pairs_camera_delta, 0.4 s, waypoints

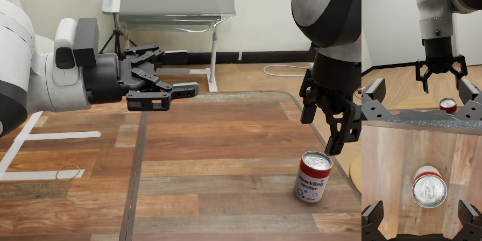R 243 25 536, 1 82 57, 11 57 -82, 85. L 12 -77 480, 99 -10 12, 16 67 -73, 85. Camera 465, -2 -83 -56

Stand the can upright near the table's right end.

R: position x=+4 y=+0 z=-7 rotation rx=-0.6 ry=+0.7 rz=-0.4 grip=+1 | L: position x=+0 y=+0 z=+0 rotation rx=-0.5 ry=-0.4 rz=+0.2 grip=+1
